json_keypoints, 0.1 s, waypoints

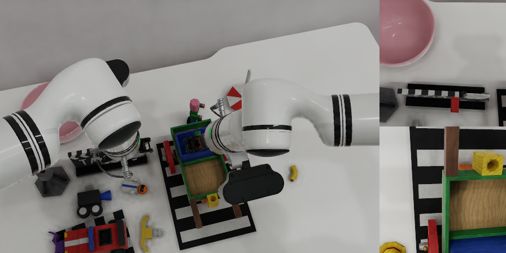R 426 -36 102, 40 11 -91, -5 99 10, 19. L 414 106 145, 26 1 -96, 1 -100 0, 11. Camera 111 68 804, 45 -11 -89, -25 -97 0
{"right": {"points": [378.3, -49.7, 211.7, 426.9, -55.3, 100.5, 425.0, -16.6, 104.5]}, "left": {"points": [382.6, 105.5, 260.5, 414.4, 90.7, 144.7, 414.0, 122.1, 144.8]}}

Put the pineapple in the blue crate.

{"right": {"points": [379.1, -51.7, 205.2, 426.7, -47.7, 94.7, 425.9, -27.9, 96.8]}, "left": {"points": [383.0, 105.6, 260.8, 414.9, 90.8, 145.0, 414.9, 122.2, 145.3]}}
